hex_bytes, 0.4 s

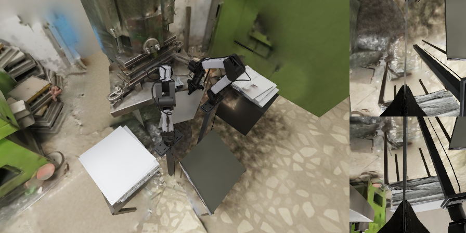R 111 960 807, -40 82 -41, 54 -15 -83, 1. L -27 904 728, 16 98 -7, 53 -15 -83, 1. Camera 1358, 0 85 53, 100 0 0

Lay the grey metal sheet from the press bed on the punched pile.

80480D8097FD806804FFF8087F57F680C8037FD90E
